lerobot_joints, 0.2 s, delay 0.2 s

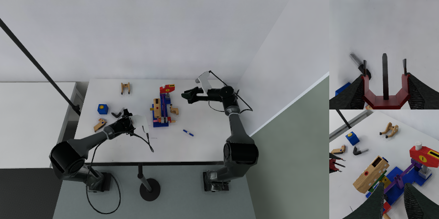R joints -3 92 -75 58 62 -68, 376 -151 272, 39 75 -54, 76 -59 -27, 26. L joints -42 87 -51 32 44 12, 298 152 113, 50 13 -86, -82 -26 -51, 47. Camera -120 -36 980, 50 -1 -87, 0 -100 1
{"right_j1.pos": -2.6, "right_j2.pos": 91.8, "right_j3.pos": -74.8, "right_j4.pos": 58.0, "right_j5.pos": 61.9, "right_j6.pos": -68.0, "right_grip.pos": 28, "left_j1.pos": -41.6, "left_j2.pos": 86.6, "left_j3.pos": -51.2, "left_j4.pos": 32.5, "left_j5.pos": 43.9, "left_j6.pos": 11.5, "left_grip.pos": 50}

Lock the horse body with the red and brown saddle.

{"right_j1.pos": -2.6, "right_j2.pos": 91.8, "right_j3.pos": -74.8, "right_j4.pos": 58.0, "right_j5.pos": 61.9, "right_j6.pos": -68.0, "right_grip.pos": 28, "left_j1.pos": -48.2, "left_j2.pos": 89.5, "left_j3.pos": -55.6, "left_j4.pos": 42.2, "left_j5.pos": 50.0, "left_j6.pos": 20.7, "left_grip.pos": 1}
